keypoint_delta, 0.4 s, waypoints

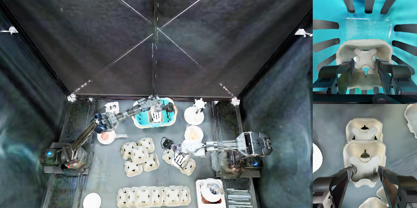R 164 1158 223, 1 100 0, -54 1 -84, 51. L 15 1206 499, 1 100 0, -14 0 99, 40. Camera 1254, 2 90 44, 100 -2 0

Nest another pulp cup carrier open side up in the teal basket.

R505471498476501476510500526 L492434492512498487507499523
